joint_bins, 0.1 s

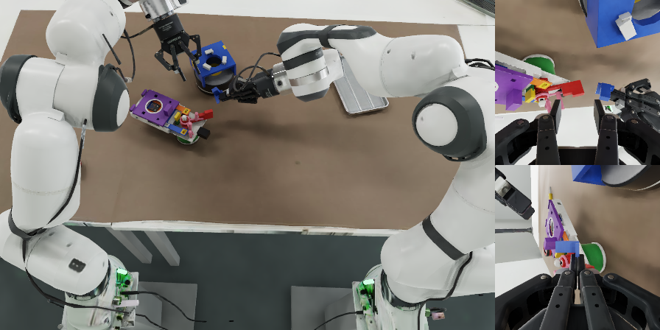R joints -5 26 39 -117 81 141 -46, 493 79 112, -4 90 -44, 11 -44 -89, 4. L joints -27 33 20 -80 -39 76 -19, 538 176 155, -56 -41 -72, 37 -90 23, 42. Camera -181 9 1031, 44 0 -90, 3 -100 2

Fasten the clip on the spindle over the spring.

128 129 129 129 130 128 127 0 129 130 126 130 127 128 129 121
